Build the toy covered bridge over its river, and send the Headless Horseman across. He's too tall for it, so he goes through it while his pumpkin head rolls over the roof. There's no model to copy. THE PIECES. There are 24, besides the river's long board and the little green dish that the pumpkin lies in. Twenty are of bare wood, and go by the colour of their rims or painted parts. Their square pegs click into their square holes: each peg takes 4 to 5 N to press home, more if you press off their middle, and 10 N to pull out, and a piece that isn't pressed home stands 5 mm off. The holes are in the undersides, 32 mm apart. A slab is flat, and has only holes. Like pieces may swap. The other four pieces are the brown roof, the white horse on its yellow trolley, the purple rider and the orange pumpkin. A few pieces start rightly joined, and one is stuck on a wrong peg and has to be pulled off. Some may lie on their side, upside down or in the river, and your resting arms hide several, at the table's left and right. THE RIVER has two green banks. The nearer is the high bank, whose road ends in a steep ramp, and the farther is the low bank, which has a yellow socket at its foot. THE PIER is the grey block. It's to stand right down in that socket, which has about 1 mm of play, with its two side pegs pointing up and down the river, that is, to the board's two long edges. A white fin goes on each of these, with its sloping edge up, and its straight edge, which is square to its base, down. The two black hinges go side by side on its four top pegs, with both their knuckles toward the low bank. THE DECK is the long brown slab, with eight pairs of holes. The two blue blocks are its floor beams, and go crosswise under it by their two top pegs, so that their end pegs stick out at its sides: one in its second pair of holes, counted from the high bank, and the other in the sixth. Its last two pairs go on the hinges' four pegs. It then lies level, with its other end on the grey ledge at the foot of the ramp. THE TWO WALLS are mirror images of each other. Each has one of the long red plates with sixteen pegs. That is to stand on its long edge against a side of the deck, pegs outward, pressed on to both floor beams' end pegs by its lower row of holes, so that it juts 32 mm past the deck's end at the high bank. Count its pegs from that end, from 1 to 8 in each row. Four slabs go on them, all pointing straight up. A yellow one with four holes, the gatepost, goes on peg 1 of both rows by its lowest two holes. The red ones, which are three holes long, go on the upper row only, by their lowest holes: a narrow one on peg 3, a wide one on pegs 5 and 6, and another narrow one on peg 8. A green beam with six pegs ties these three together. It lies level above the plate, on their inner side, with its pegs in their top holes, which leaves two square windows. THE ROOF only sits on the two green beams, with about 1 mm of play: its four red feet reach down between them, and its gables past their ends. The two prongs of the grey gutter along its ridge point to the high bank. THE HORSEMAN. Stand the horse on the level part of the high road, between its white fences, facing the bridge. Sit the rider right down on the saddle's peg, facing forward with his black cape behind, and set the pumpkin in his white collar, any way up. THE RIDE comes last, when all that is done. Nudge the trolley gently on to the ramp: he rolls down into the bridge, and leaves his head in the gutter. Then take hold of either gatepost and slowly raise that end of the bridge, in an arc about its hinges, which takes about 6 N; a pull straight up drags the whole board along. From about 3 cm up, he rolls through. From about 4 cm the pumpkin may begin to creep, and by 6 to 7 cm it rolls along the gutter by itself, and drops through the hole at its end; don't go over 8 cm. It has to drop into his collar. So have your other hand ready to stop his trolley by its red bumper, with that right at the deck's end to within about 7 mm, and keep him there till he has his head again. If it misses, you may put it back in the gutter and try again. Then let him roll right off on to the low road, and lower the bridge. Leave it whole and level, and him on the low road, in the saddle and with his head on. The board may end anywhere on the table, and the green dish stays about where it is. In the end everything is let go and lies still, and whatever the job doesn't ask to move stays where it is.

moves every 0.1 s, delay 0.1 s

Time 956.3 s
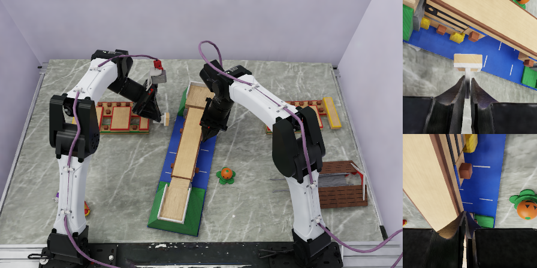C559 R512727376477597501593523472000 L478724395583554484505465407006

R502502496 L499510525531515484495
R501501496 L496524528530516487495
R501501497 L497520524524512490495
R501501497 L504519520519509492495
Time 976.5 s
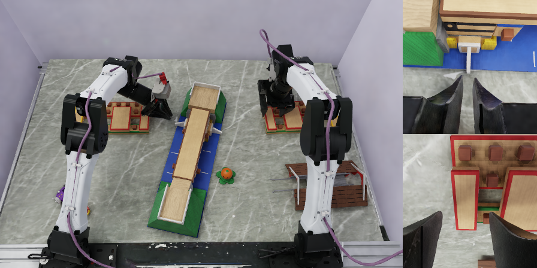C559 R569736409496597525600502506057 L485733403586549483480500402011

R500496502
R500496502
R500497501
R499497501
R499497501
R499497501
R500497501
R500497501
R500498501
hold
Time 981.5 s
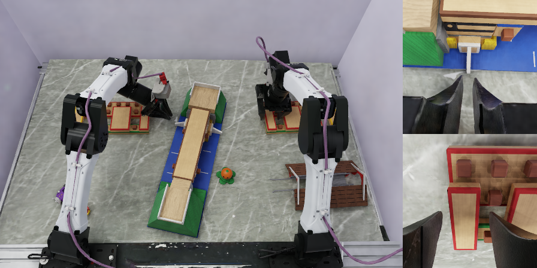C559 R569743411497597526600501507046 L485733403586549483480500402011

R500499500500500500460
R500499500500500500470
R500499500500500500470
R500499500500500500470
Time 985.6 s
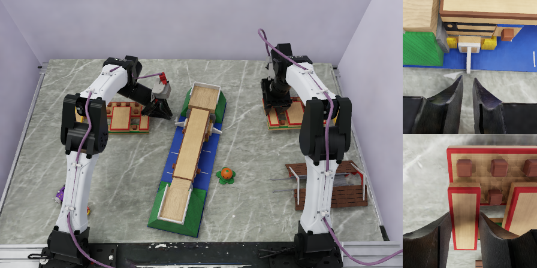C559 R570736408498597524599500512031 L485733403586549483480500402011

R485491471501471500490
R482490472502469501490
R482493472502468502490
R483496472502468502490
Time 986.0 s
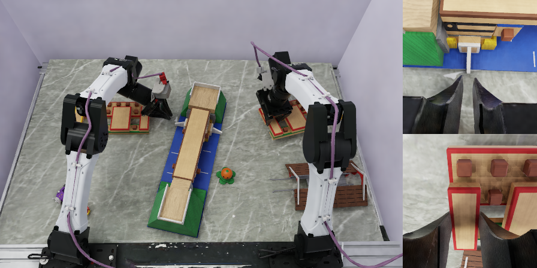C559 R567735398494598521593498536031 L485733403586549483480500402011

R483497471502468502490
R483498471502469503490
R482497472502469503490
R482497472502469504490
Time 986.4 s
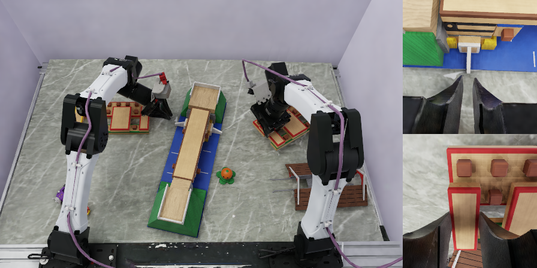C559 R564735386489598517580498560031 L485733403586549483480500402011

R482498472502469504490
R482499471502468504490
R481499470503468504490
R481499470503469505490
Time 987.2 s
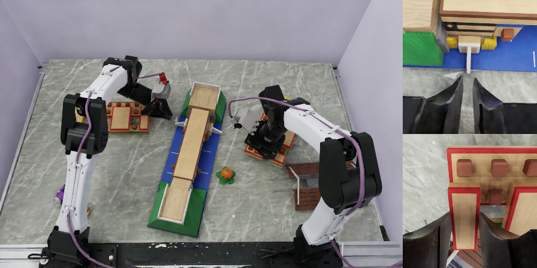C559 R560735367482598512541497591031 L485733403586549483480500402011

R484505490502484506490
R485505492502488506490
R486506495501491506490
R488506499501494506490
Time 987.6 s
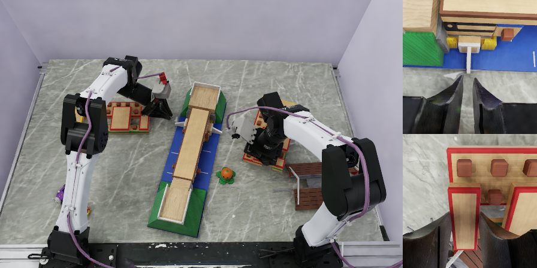C559 R559737363481598510532496595031 L485733403586549483480500402011

R489508500500496506490
R489509499499496505490
R489510498499497505490
R489510498499497505490
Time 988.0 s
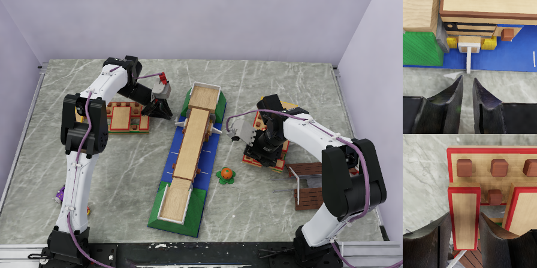C559 R559738363481597511532495595031 L485733403586549483480500402011

R489510498498497505490
R489507498498497505490
R489506499498497505490
R489506499498497505490
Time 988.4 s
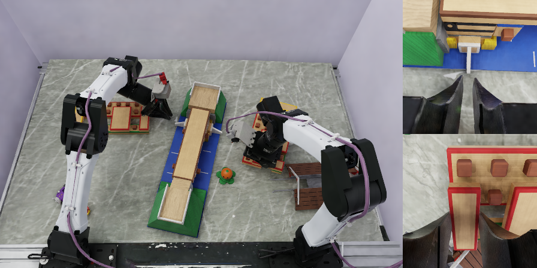C559 R559739363480597511531495595031 L485733403586549483480500402011

R490506499498497505490
R490506498498497505490
R491506498498497505490
R493505498498497503490
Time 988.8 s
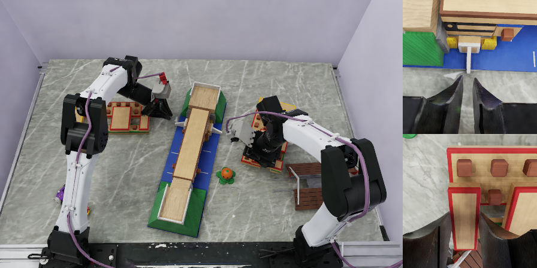C559 R557739363478597511531496595031 L485733403586549483480500402011

R496504498498498502490
R498502499
hold
hold
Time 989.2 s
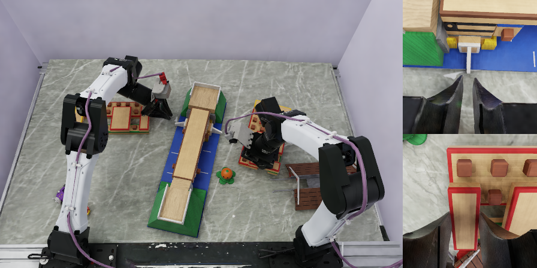C559 R556740362476597509529499596031 L485733403586549483480500402011

hold
hold
R501503501 L493500501497495506540
R501508501501501499490 L485500502494490513540
R501510501 L479498503492485518540
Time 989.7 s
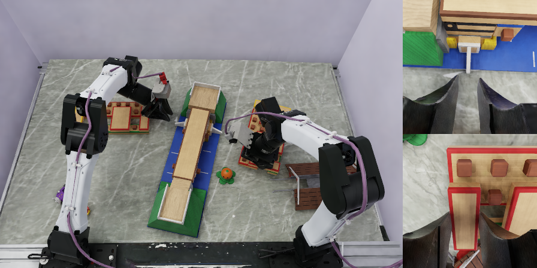C559 R556741363475596509529498596031 L485734402585550483482496402049

R501510500 L473493504493481522537
R501507500 L472484507496479522532
R501503501 L471479510499477521517
R501502500501501499516 L471481511500476519500
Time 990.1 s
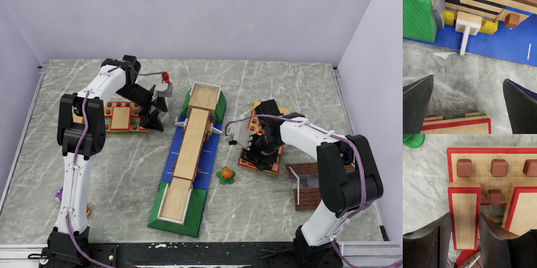C559 R556743363475596510529498596031 L479735402576564489500484401086

R502502499500501499516 L470486510499474519500
R502502499500501499515 L470490510500473518500
R503502496 L471490511501473517500
R504502493497501498500 L471489512502472515500
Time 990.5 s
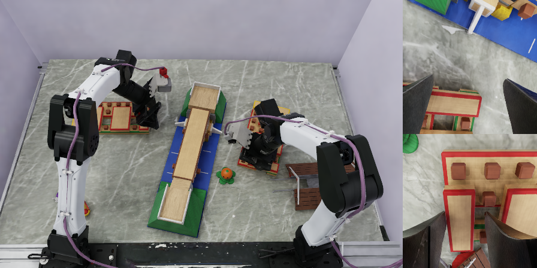C559 R555743365474596512529495596046 L472734401566575501523480405086

R504503493497501498500 L472486514504471514500
R505493492497501499500 L471486514505470513500
R506484491497501499500 L471486514506470512500
R506474491497501499500 L472486515507469511500
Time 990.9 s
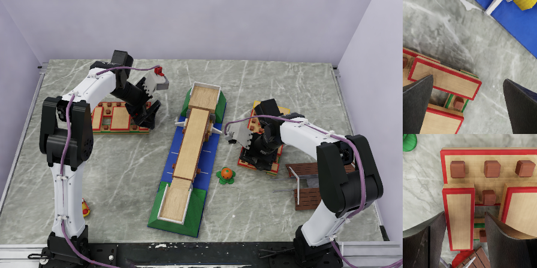C559 R556743363476596511529497596046 L466734401555582513547482414086

R505465495 L472486515508469510500
R504460500 L472486515509468509500
R505460500 L472485516510468508500
R505472497 L472484517512468507500
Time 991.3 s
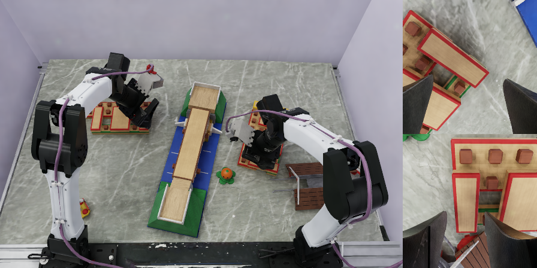C559 R556734362476597511529497596046 L460734401543587525568487428086

R505482497 L472483518513468506500
R505490498 L472482517513467505500
R504492500 L472481518514467504500
R503491503 L472481518515467503500
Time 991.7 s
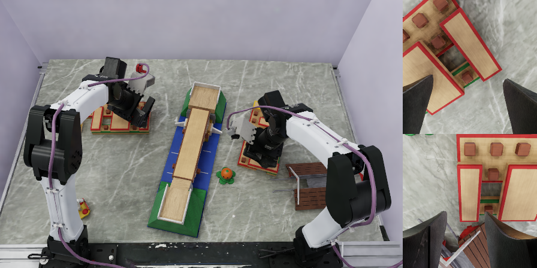C559 R557732361477597509528498596046 L454734400530588537585493448086

R503491504 L471481517516467503500
R502492504 L472480517517467502500
R501494503 L472479518518467501500
R500497501 L473478519519468500500
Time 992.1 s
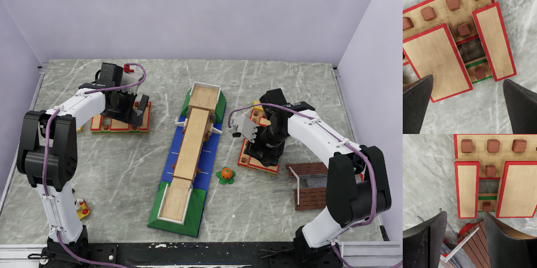C559 R558730362477597510529498596046 L448735400518586548596497471086

L473478519520469499500
L477482518517476500500
L481485517515482501500
L485487516513487501500
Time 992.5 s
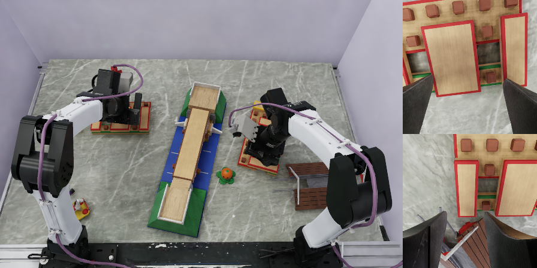C559 R558729362477597510529497596046 L444735401508582557599497490086

L487490513511490502500
L488492511509491502500
L488493511509492502500
L488493511509492502500
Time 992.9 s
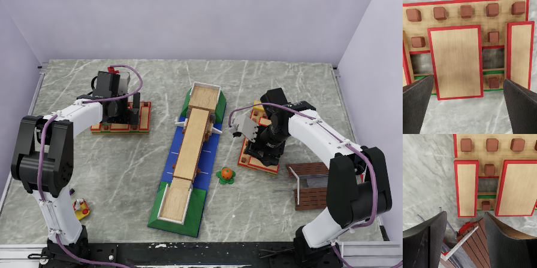C559 R558729362477597510529497596046 L444736401506581559600497494086

L488493509508493503500
L488492509507494503500
L489491510507494503500
L489491510507494503500
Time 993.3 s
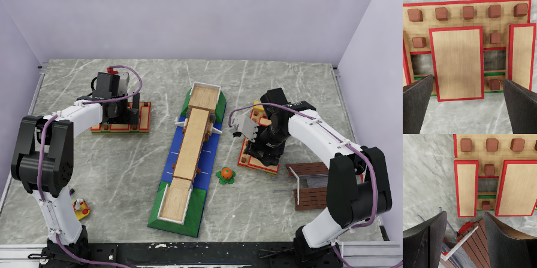C559 R558729362477597510529497596046 L443736401506580559600497495086

L490491510507494503500
L491491508507495503500
L493492506505496502500
L496493504504498501500
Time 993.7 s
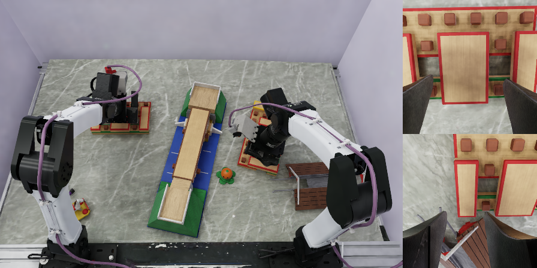C559 R558729362477597510529497596046 L441736403501578562600499499086

L499492504503499500500
L500493502
L501495500
L501498499
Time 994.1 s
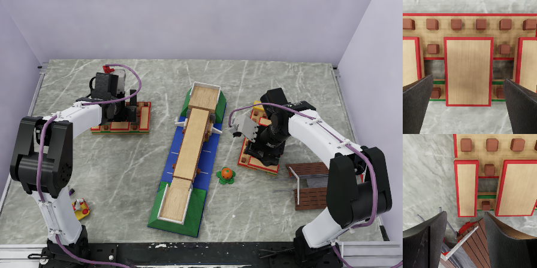C559 R558729362477597510529497596046 L440734404500576565600500500086

hold
L501502498
L501502498
L501502498
L501502498
L501502498
L501502498
L501502498
L501502499
L501502499
L501502499
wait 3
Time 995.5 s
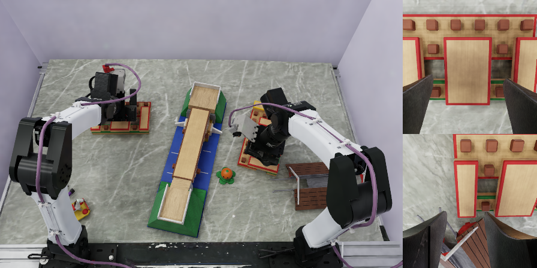C559 R557729362476597510529497596046 L441734404501576564600499500086

L500506502
L500512504
L500516506
L499519507
L499521507
L499517506
L499515507
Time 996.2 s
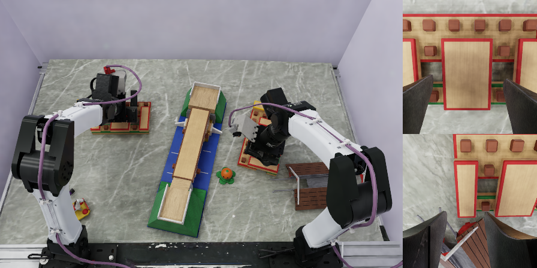C559 R557729362476597510529497596046 L441737404501577564600499500086

L499515507
L498517507
L498518507
L498515506
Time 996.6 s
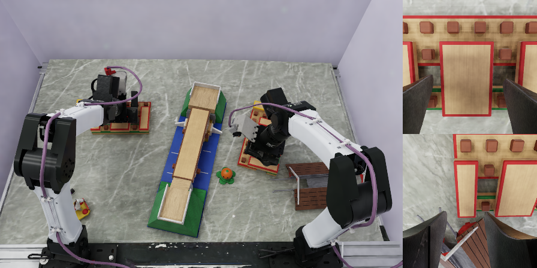C559 R557729362476597510529497596046 L441739406501577564600499500086

L499512505
L499509504
L499508504
L499509503
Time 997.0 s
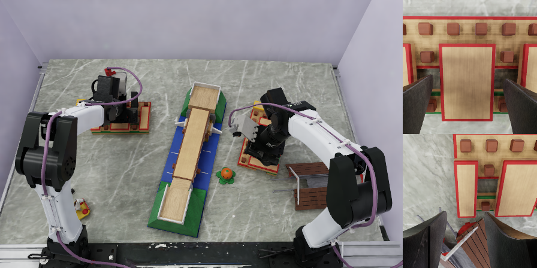C559 R557729362476597510529497596046 L441740406501577564600499500086

L499509503
L499508502
L499506501
L499502501
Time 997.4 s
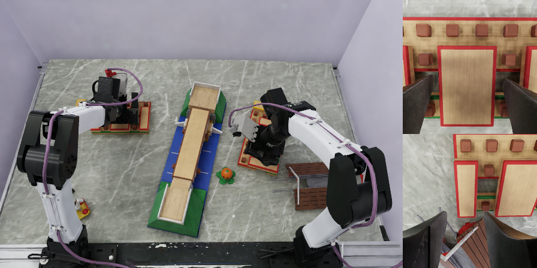C559 R557729362476597510529497596046 L440742406501577564600499500086

hold
hold
hold
hold
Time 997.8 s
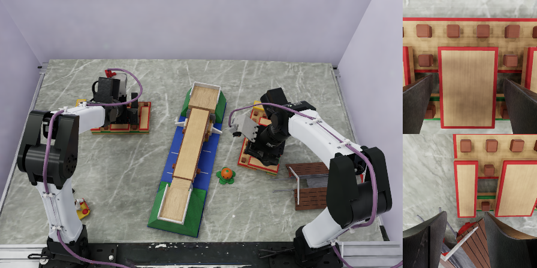C559 R557729362476597510529497596046 L440742407500576565600499501086

L500500500501500501460
L500500500501500501460
L500500500500500500460
L500500499500500501460
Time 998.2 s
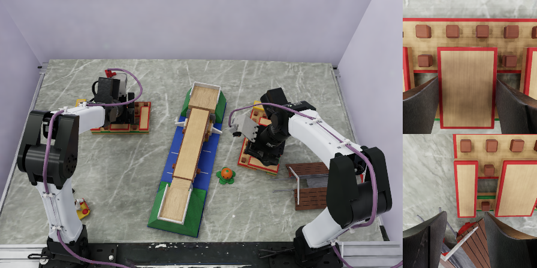C559 R557729362476597510529497596046 L440742407501576565600499500064

L500500499500500501460
L500500499500500501460
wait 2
L499495499
L498490499
L498484499
L498478499
L499474499
L499470499
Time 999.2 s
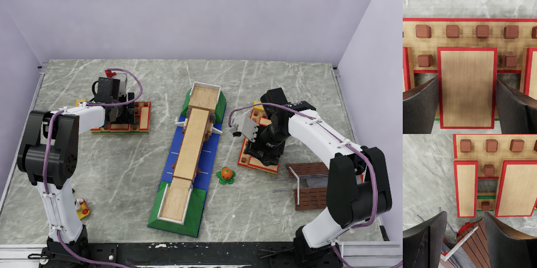C559 R557729362476597510529497596046 L440742407501577564600499500064

L499470500
L499471502
L500471505504499500490
L500471507505499500490
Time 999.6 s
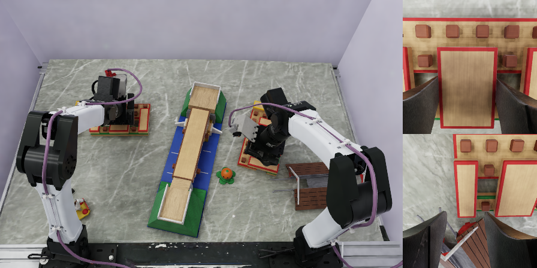C559 R557729362476597510529497596046 L440742405500579561600499500064

L500471507505499500490
L500471507505499500490
L500472509505499500490
L501475513507499499490
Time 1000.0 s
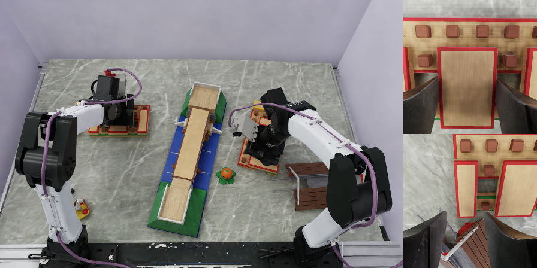C559 R557729362476597510529497596046 L440740403499580560600500501064

L501481514507499499490
L501490509505500499490
L501498505
L501500504
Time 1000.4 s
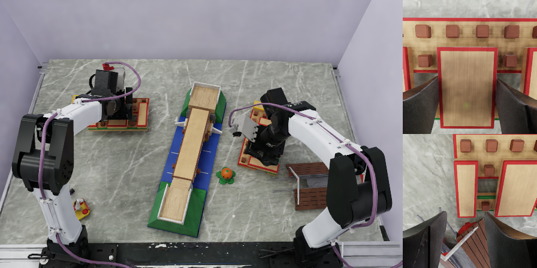C559 R557729362476597510529497596046 L440735406499577563600500501064

L501501504
L501501503
L501502501
L501503499
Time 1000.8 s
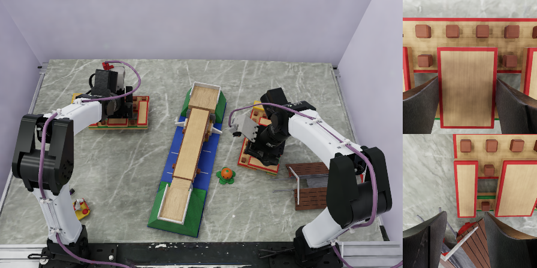C559 R557729362476597510529497596046 L440734407500576565600500501064

L501504498
L501505498
L500505497
L500505497
L500505497
L501504497
L501505497
L500504497
L500504497
L500504498
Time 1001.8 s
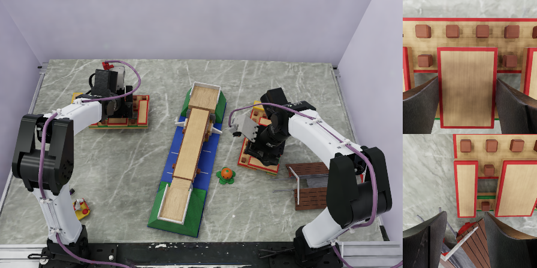C559 R557729362476597510529497596046 L440734407500576565600499501064

L501503499
L500502499
L500502499
L502494490494499497490
L505486482489498495490
L509470477485497490490
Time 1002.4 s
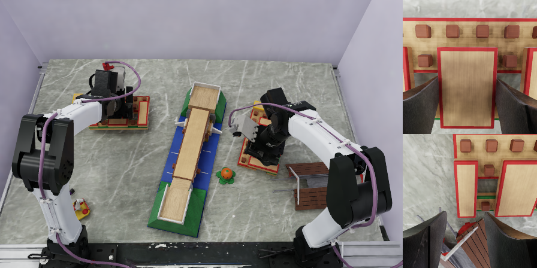C559 R557729362476597510529497596046 L440735405501579562600498501064

L514450479485495486490
L518434483486493482490
L518428481486491479490
L518434477484489478490
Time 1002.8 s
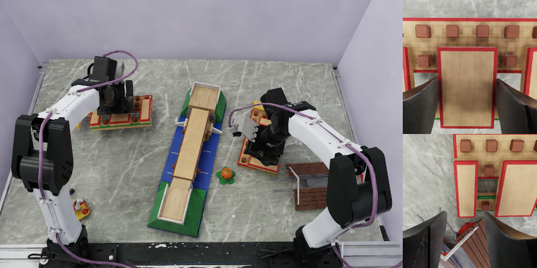C559 R557729362476597510529497596046 L445722403510585552599485506064

L519443473481488478490
L520455471479488478490
L521465472477488478490
L521481473475488478490
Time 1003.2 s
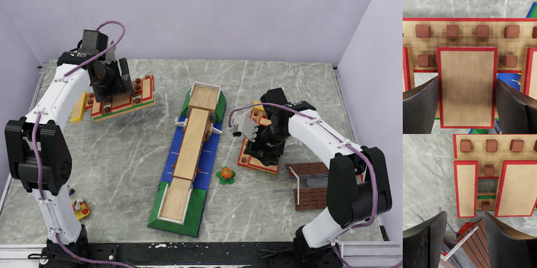C559 R557729362476597510529497596046 L450704401521586547593467517064

L520493473472488479490
L520499473471488479490
L521497474472487479490
L522495476473487479490
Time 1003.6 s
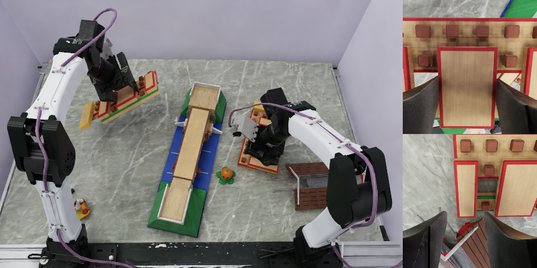C559 R557729362476597510529497596046 L454702398532589533584457534064

L522494476473486480490
L523495477473486480490
L523496476472486480490
L523497476471486480490
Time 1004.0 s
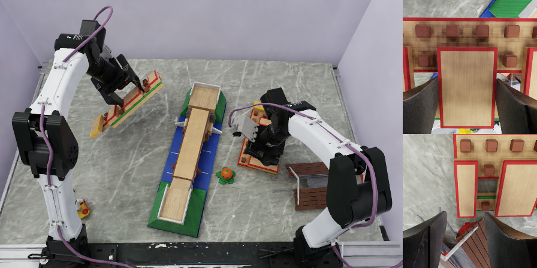C559 R557729362476597510529497596046 L459702395542588522572453551064

L522497477471486480490
L522498478471485481490
L523499478470485481490
L524501476469485481490
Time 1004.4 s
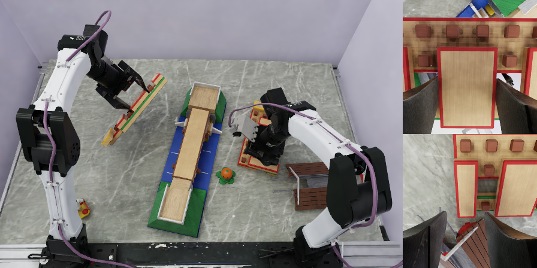C559 R557729362476597510529497596046 L464703393551585514558454567064

L526506474467486481490
L525511472465486481490
L525511474465486481490
L524511476465485481490
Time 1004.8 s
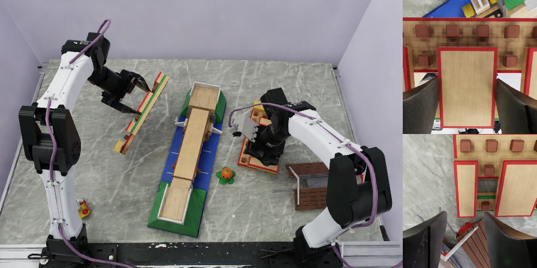C559 R557729362476597510529497596046 L468706389560580504544464582064

L525509478465485481490
L525510480466485482490
L525510481466485482490
L528511480471488484490
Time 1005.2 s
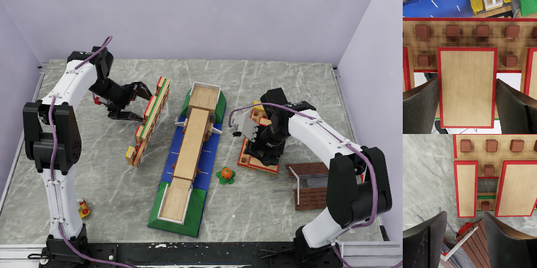C559 R557729362476597510529497596046 L472712387568574496529478593064

L530510479476492486490
L531507480481495488490
L526499482484496490490
L521495482486497491490
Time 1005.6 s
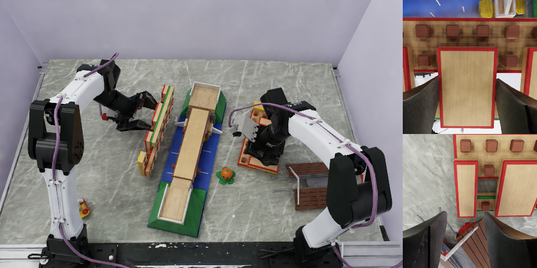C559 R557729362476597510529497596046 L478719384571570493522487597064

L517493481486498491490
L516492479486499492490
L516489478487500492490
L517488477487500492490
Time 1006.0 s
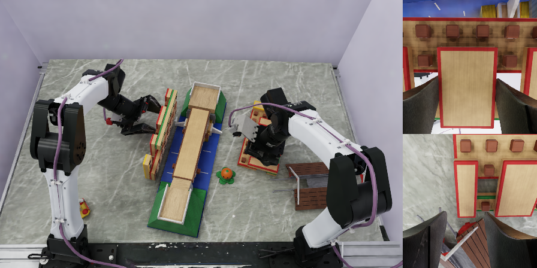C559 R557729362476597510529497596046 L480721384571570493521488597064

L516488476487500492490
L516488476487500492490
L514484478488500492490
L512481480488500492490
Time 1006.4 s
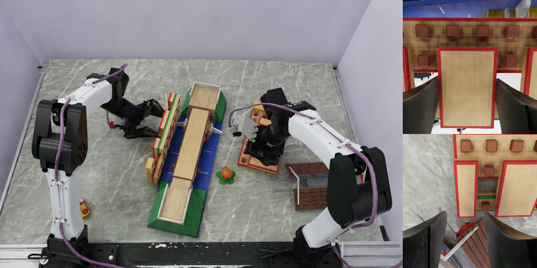C559 R557729362476597510529497596046 L482724381571570491522490597064

L510479482489500492490
L509479482489500492490
L510479482489500492490
L510479482489500492490
L509480484489500492490
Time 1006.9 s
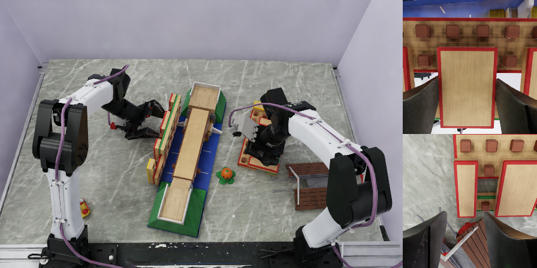C559 R557729362476597510529497596046 L483723381572568490522491597064

L507482485490500494490
L504486488492499495490
L502490492495499497490
L501495496497499498490
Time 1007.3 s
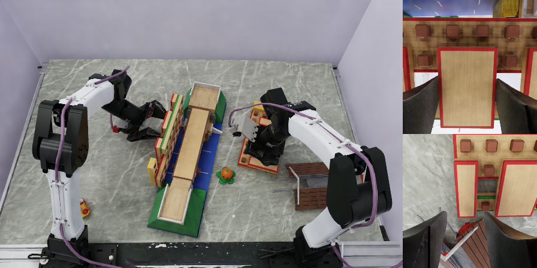C559 R557729362476597510529497596046 L485719378576564486521496598064

L500500497
L499504498
L499506499
L499505500
